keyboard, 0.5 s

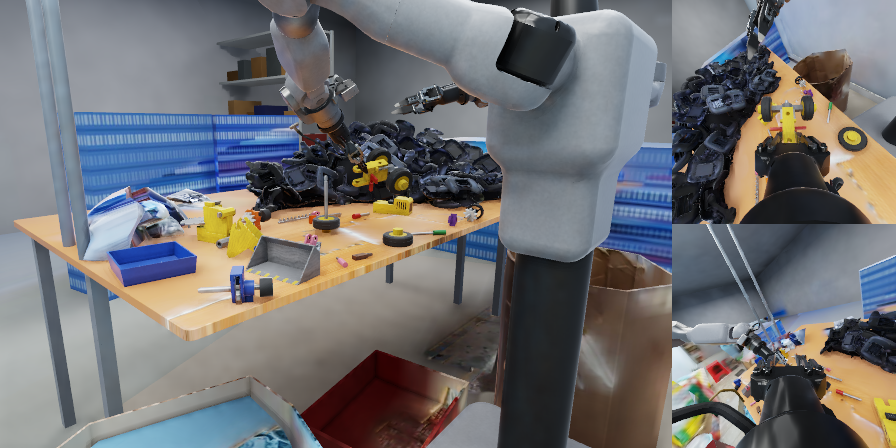R 165 -36 1204, -95 26 -17, -6 38 92, 45. L 73 121 1169, 47 69 56, 38 41 -83, 27. Camera 295, 0 23 97, 100 0 0

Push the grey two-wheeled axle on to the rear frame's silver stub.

L> d32 f42 w20 k15 e4 j1 x27
